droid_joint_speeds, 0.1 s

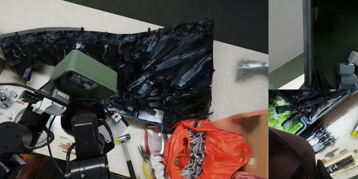R joints 22 98 91 -58 8 59, 389 -100 209, 45 2 -89, -55 -78 -30, 14. L joints -29 95 76 16 -21 28, 486 25 361, 99 -15 -5, -15 -86 -49, 3. Camera 348 -131 890, 27 -8 -96, 19 -97 13

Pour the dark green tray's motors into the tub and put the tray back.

[0.00, 0.00, 0.00, 0.00, 0.00, 0.00, 0.92, -0.03, -0.05, -0.32, 0.55, -0.01, 0.17, 1.00]
